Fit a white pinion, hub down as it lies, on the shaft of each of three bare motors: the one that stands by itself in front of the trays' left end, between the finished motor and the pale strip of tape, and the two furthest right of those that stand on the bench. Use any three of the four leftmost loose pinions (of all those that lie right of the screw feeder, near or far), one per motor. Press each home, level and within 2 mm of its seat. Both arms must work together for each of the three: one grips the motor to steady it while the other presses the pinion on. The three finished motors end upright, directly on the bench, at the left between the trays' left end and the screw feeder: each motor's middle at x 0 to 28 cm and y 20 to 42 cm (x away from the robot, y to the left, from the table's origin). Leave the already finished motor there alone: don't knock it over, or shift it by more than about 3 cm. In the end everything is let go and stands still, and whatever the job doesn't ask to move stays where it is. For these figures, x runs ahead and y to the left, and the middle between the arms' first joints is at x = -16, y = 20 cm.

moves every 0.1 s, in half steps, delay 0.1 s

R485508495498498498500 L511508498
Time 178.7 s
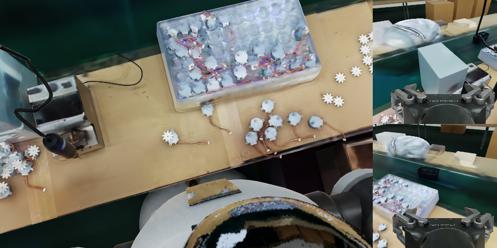C579 R639672340444555562575502566102e647645212 L359670268523556579596498473102e408643150

R472514490 L522516495500504500500
R451524481495496497495 L535526491500506500495e517476477
R440530476493494494495e496468470 L543530491500506500495e523468472
R432532475493492492492e498460471 L548538488498506502493
R433536471492492492495 L549536490498508502500
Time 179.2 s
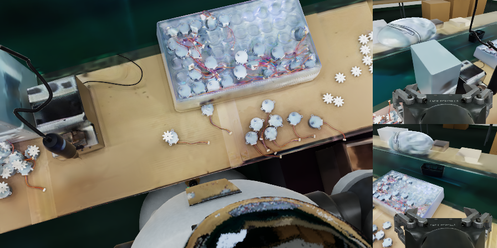C579 R626678336445560558573501568096e646643208 L368677266526557578595499469096e413640146

R432532473493492494494 L549536490500508500494
R432532473493492494500 L547536490500508500500e523482480
R432532473493494494494 L548536488500506500494e521476480
R432532473493492494495e498474483 L550534488498506500500
R430532472495492495494e501468488 L550534488498506500494
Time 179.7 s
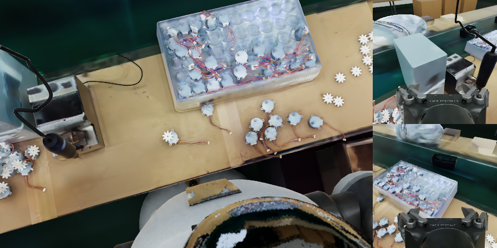C579 R612685331446566552570502571088e645640204 L378685263530557577593499464089e418639142

R430534472493492492500 L549534490500508502500
R429532470493492494494 L549534490500508500494
R430532472493492494495 L547534490500508500500e515484487
R432532473493492494494e506470501 L547534490500506500494e515480487
R430530472495492495500e509462506 L550534488498506500500
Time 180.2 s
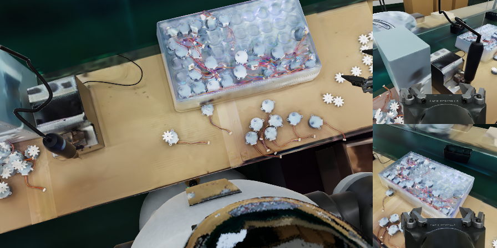C579 R597693325447571546567501574080e645636202 L390694261534557575591499459081e423638139

R429532470493492492494 L549534490500508500494
R429532468493492492495 L547532490500508500500
R429530470495490495494 L547532490500506500495
R428532472495492495500e518468531 L550530495500506500500
R430532472493492494494e522462540 L552530495500508500495
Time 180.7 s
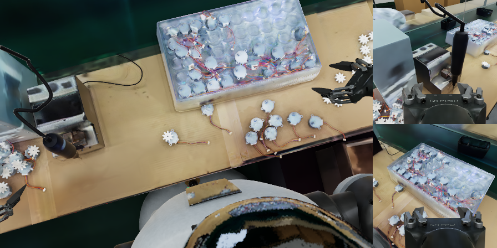C579 R581701320450576541564500577073e648630207 L402703258538558572589499453074e427637136

R430532466491490494495 L552528495500508500500
R431530468493492492494 L552528497500506500495
R427530468495492495500 L554526498500506500500
R425528469495490495494e522484568 L557522500500508500500
R429528470495490495495e523480583 L557522502500508500500
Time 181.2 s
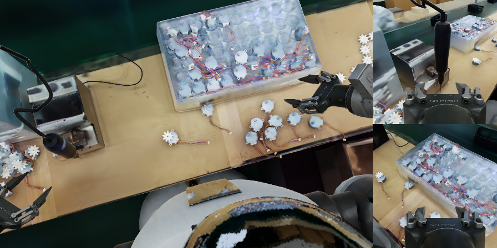C579 R565709314454581535560500580065e652626220 L415710257542558570585500448068e431638135

R430532466493490494494 L556520504502508500500
R432532466493492494500 L556518504502508500500
R431528468495492493494 L558516507500508500495
R432528466495490493495 L557514509500508500495
R430530466493492494494 L557512511500506498500
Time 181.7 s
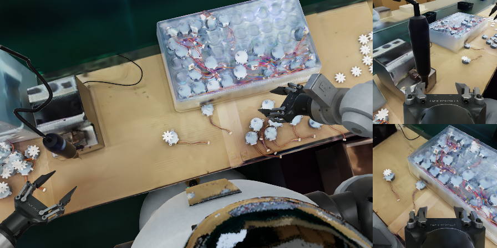C579 R547718307458586528556500583055e653623252 L430716259547558566581500442064e432639135

R431530470493498492500 L559512513500506498500
R435530469494506490495 L559510513500508500500
R434532467493514492500 L558506515502508500500
R445530469493524492500 L558506517502508500500
R454524476493530492500e385508659 L560506517500508498500
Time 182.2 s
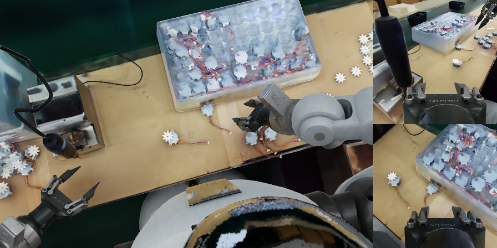C579 R533726302470590530570500571050e638622292 L444719262551558564578500437064e432640135

R460516479493532496500e387508631 L560504517500508498500
R470516487495532495500 L558504517500508500500
R475516494495534495500 L558504517500508500500
R470516495495534497500e401522566 L559502519502508500500
R472514498496534499500e403510558 L556502516502506500500
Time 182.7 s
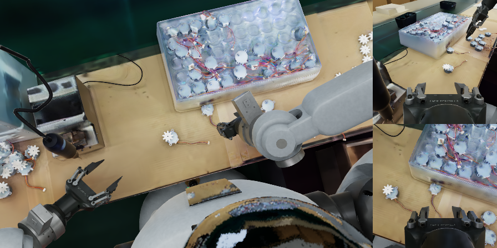C579 R527730299484593532590500544050e615627316 L458721266554558560574500433064e429644138

R477512501498528498500 L548502513500506498500
R484510500497522497500 L539502511
R484508500496520499500e443492524 L528502510500504500500
R485508503498518500500e441478526 L525500508
R488506508500514500500 L521500507502504500500
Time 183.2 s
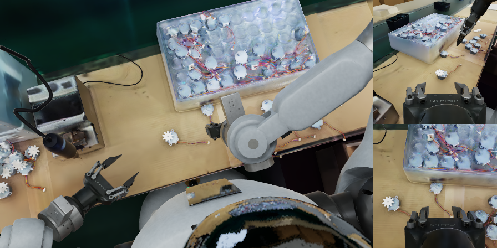C579 R523732298491594532596500527050e600628324 L466722268557558559572500431064e427647139

R493506505500512500500 L520500504
R493504503500510500500e458478513 L515500505
R494504501498506500500e453464516 L509500504
R496502509500506498500 L509500504
R496504507500510498500 L512500503500502502500
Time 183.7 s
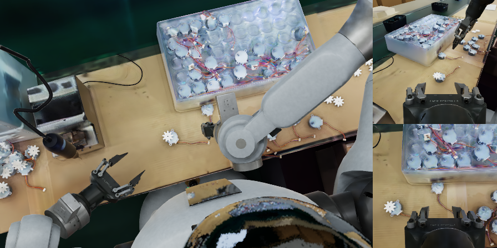C579 R522733298495595531598500518050e590624327 L469722269557558558571500430064e426648140

R491504502500510500500e468490507 L514500503
R494504501500506500500e470482508 L509498504
R499502506 L504498501
R501502504
R499500504
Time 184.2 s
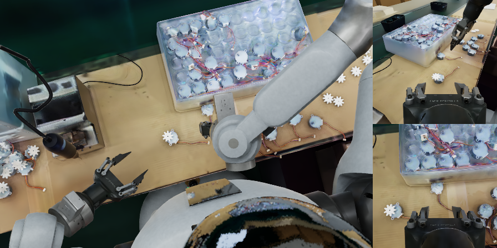C579 R521733298496595531599500514050e587622328 L471722270557558558571500429064e425649141

R499500504
hold
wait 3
R497512512
R494522525
R494534538
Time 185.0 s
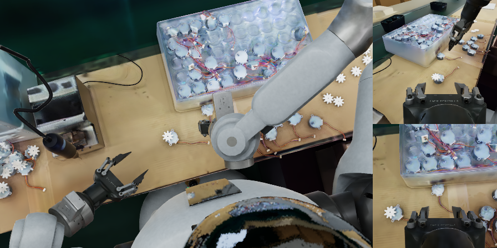C579 R519736301495595531599500515050e587623328 L471722270557558558571500429064e425649141

R492542545500504500500
R491544549
R494544548e494508501
R500528529e491500502
R500526518
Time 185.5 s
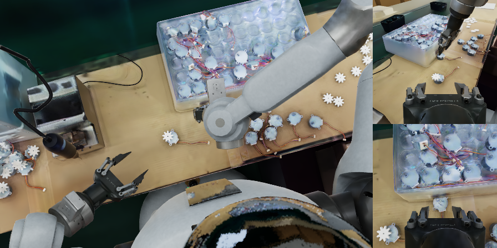C579 R517745311496595531599500513050e587626328 L471722270557558558571500429064e425649141

R497532516
R502524511
R503518505
R500520502e485502503
R502516498500500500473e485498503
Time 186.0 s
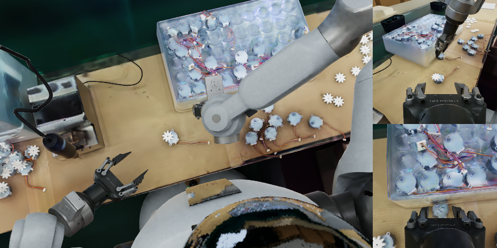C579 R517750313496595531599500513046e585627328 L471722270557558558571500429064e425649141

R502504500500500498473
R502500500500500498481
R500500500500500500487
R500500500500500500487
R500500500500500500487
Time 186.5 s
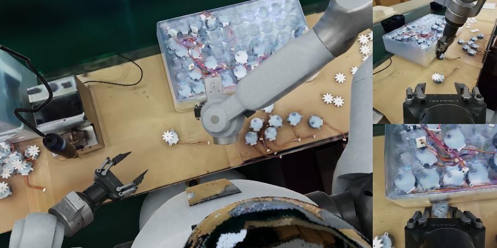C579 R517751313497595532599500512037e583626329 L471722270557558558571500429064e425649141

R503492488
R505484477
R504478472
R501478478
R499486487
R498494491
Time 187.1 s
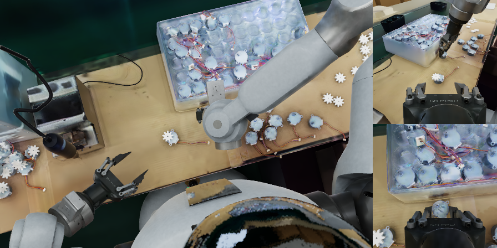C579 R518747310497595532599499512037e583625329 L471722270557558558571500429064e425649141

R499496494
R499496494
R499498494
R499498494
R499498496
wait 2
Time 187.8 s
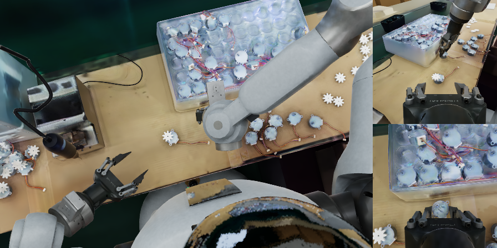C579 R518747310496595531599500513037e585623329 L471722270557558558571500429064e425649141

hold
R504482499500490500490
R509466498500480500490
R513460497500470500490
R516462493500464500490
R520478494500462500490
R520494494500462498490
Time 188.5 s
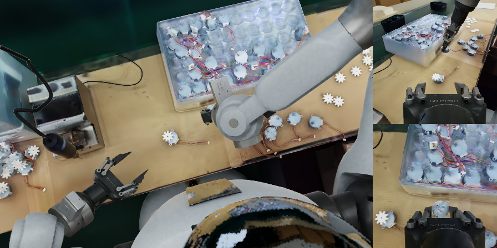C579 R520738308486595528590500543037e591612327 L471722270557558558571500429064e425649141

R524500495500464498490
R522500495500462500490
R524502495500464498490
R524502495500464498490
R522502495500462498490
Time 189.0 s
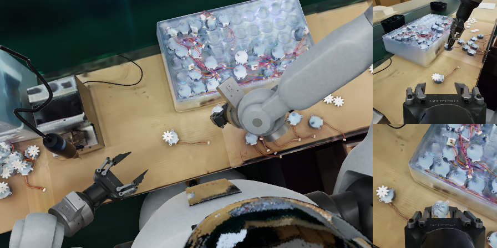C579 R524738307477595522570500572037e596603324 L471722270557558558571500429064e425649141

R524502495500464498490
R522502495498464498490
R524502495498464498490
R522502501502464498490e515476487
R525504506502466498490e515480487
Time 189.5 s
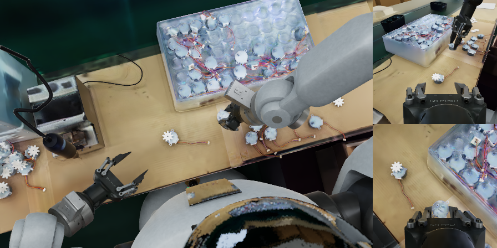C579 R528738303470595512540501592037e597597322 L471722270557558558571500429064e425649141

R521524507500472498490
R518542510502476498490
R515556507500486498490
R511560507
R507546506
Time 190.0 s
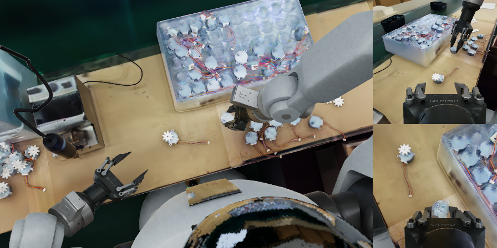C579 R530747303469595508527501596037e597599322 L471722270557558558571500429064e425649141

R505530507
R502514509502500498514
R500506508502500498513e506510501
R499504506502500500510e508508500
R501504504
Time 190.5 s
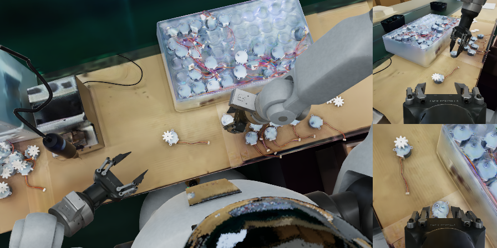C579 R530751303470595508526500596048e595603324 L471722270557558558571500429064e425649141

R503502505
R503502505
R503502505
R503502505
R503502503
R504484501
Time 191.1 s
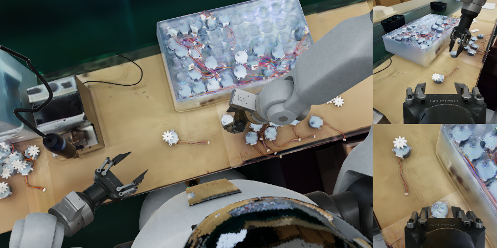C579 R531751304469595509527500596048e597602323 L471722270557558558571500429064e425649141

R504466501
R511448498
R519440496
R540458503
R556478506
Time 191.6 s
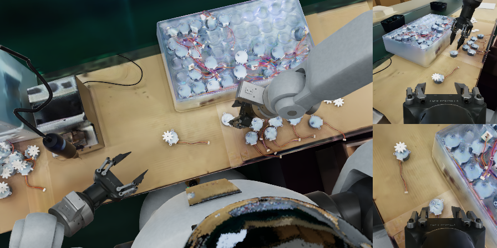C579 R535740306469595509526499597048e603594318 L471722270557558558571500429064e424650142

R566494506e560482460 L514506509500504500500
R566498508e560486460 L529510517500506500500
R567500511498500500500 L543514526500508498500
R568500517 L553518528500510498500
R569500521 L557518531500512500500
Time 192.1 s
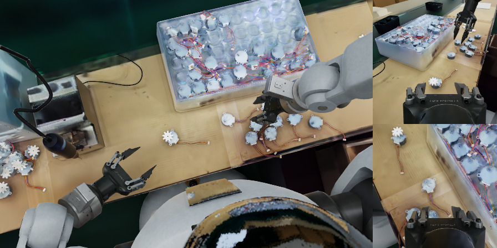C579 R552740308469595508525500597048e615588309 L479725275561558555566501425064e420657148

R569500519 L557518531498512500500
R569500519e539488462 L556518533500510500500
R569502519500500498500e537492463 L554520533500510500500
R569502521 L557518531498510498500
R569500521 L556518533500510498500
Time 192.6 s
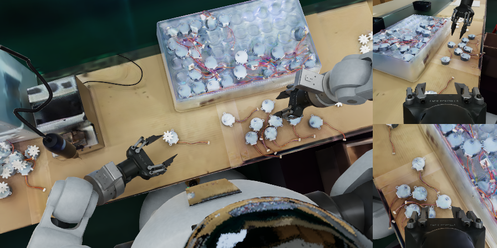C579 R571740313469595507524501597048e623584300 L495730284566558548558501418064e416674164

R569500519502500500500 L559520531500510498500
R569500519 L559520531498510500500
R571502520 L557520531498512500500
R571502520500500498500 L559518531500512498500
R571502520e521500478 L557524531500510498500
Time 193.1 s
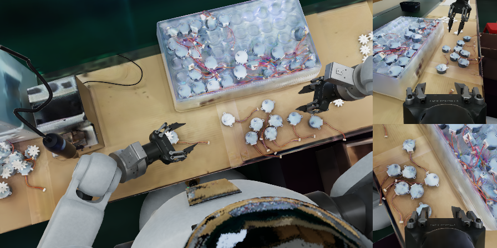C579 R588740316469595507523501597048e627582295 L509734292571558541549501413064e420687178

R571502520e524504477 L557524529498508500500
R566504519 L553528528498506500500
R560506517 L548524525498506498500
R544506514 L533522516
R536506512 L526518514
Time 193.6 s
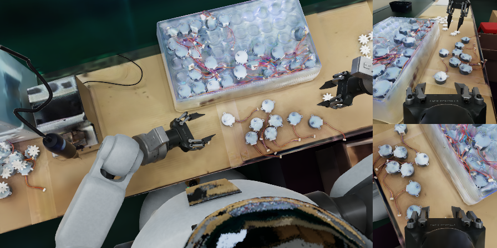C579 R602741320469595507524500597048e630583293 L520739298573558537545500411064e426696189

R529508506500498500500 L525520510
R528508504 L523518509
R523506505 L517514506
R520506504 L515510505
R512504501 L511508507e522510503
